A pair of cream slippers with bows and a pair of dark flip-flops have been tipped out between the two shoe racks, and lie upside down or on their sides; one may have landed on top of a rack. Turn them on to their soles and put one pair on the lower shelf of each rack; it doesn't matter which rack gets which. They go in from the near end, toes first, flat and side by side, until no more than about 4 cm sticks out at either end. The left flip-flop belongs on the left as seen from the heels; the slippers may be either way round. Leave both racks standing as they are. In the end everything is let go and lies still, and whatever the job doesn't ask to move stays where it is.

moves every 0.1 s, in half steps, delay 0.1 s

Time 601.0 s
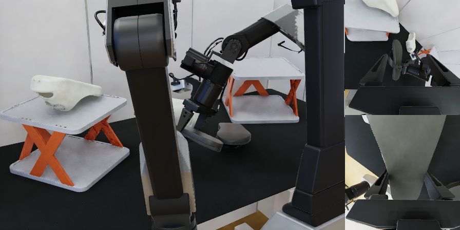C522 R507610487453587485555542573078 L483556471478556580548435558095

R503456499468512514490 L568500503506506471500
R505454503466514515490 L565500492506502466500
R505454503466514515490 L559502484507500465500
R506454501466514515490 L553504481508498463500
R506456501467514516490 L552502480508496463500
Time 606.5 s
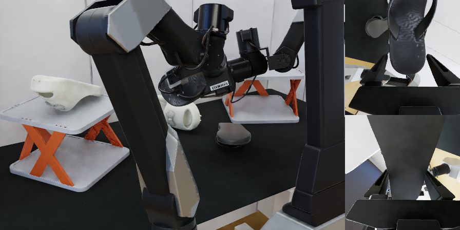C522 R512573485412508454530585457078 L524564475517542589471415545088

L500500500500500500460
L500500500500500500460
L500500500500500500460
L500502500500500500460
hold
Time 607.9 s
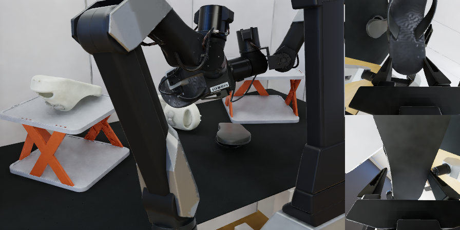C522 R512572485412507454530585457094 L524565476516542589471416545066

R500504500
hold
R519502511
R539500521
R557500537502502497500 L498506499497500505490
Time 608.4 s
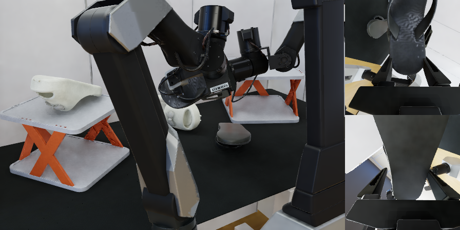C522 R514572486412508453531585457094 L524566475516543589472416546066

R565502543506502494500 L495512497492498509490
R546504532504502493500 L497510498493498508490
R537512531509502485500 L499516495490498513490
R538522534514502476500 L494528490483498520490
R532524544517504471500 L493538489476498525490
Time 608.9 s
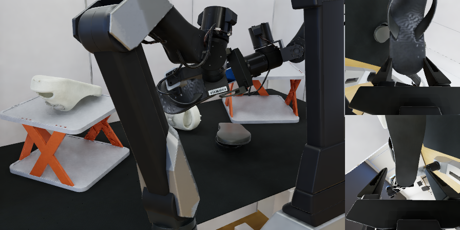C522 R526575493413518454538584461094 L522570474511551586478417552066

R523522544520504470500 L493540489474498529490
R518526541520502466500 L493542489475498530490
R518528541519502465500 L496542488475498530490
R518528541520502466500 L494544487473496530490
R519532539520502466500 L494544487473496530490
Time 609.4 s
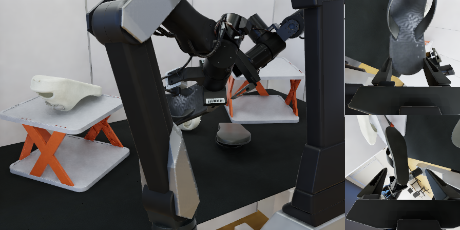C522 R532581503422550461561576476094 L519580470494569573495427568066

R517534538519502465500 L493546489473498530490
R517534538520502466500 L494546487473498530490
R517534538521502464500 L492546486472498532490
R519534539520502463500 L492548486472498532490
R515534537519502465500 L491548488473498533490
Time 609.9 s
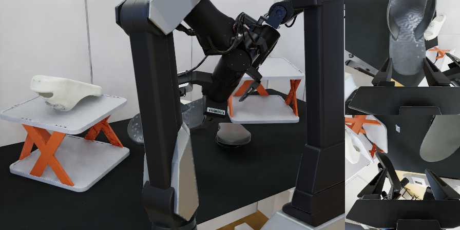C522 R537589512442578475581557486094 L516590466473579555508445583066

R516534535520500466500 L491548488473498533490
R517534534520500466500 L492548486471498534490
R516534533519500465500 L490548485471498534490
R516534533519498465500 L490548485471498534490
R516536533519498465500 L490548485471498534490
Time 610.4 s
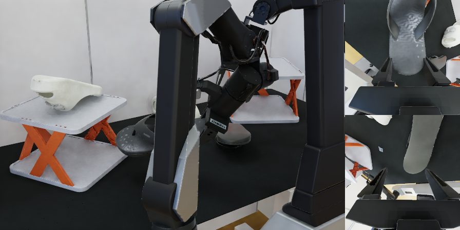C522 R542597522469595492595531493094 L513600463452580535516468593066

R517538531518500466500 L488548486471500534490
R515540530518500466500 L488548486471500534490
R512552526514500473500 L478550482476502532490
R507564520510500480500 L470552480479506532490
R507562511505500487500 L454552475486512527490
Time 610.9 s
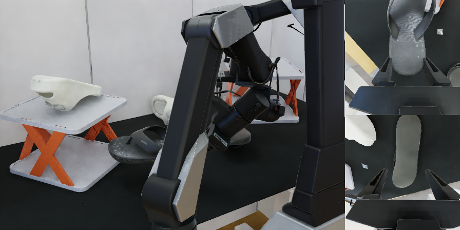C522 R546606530494600508600506495094 L511611459433571520521492598066

R504556505502498492500 L446548473493518524490
R505538503 L456532476495514516490
R506520501 L462524477497512512490
R506508501 L464520483501512510490
R503504502 L465518481501512510490
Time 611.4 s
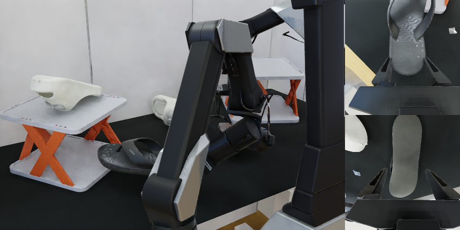C522 R546615531498600510600502496094 L502620455426562526533500595066

R503502502 L469514486500510507490
R503502502 L477510488501508505490
R503502502 L480506490502506504490
L482506491500506504490
L482506491501504505490
